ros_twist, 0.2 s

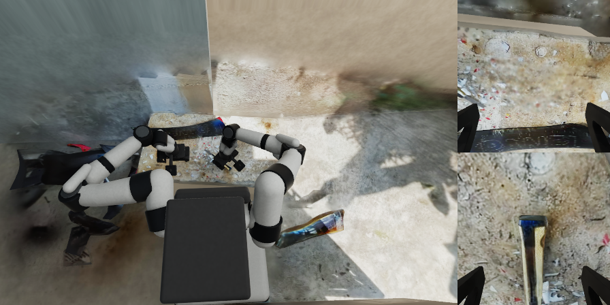R 354 -41 46, 0 0 -100, -72 69 0, 77. L 307 183 191, 1 1 -100, -2 100 1, 89. Camera -180 -23 1201, 46 -3 -89, -4 -100 1

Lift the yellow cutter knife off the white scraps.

right_twist: {linear: {x: -0.001, y: -0.005, z: -0.014}, angular: {x: -0.03, y: -0.01, z: 0.01}}
right_gripper: {position: 0.070}
left_twist: {linear: {x: 0.000, y: 0.000, z: 0.000}, angular: {x: 0.00, y: 0.00, z: 0.00}}
left_gripper: {position: 0.089}
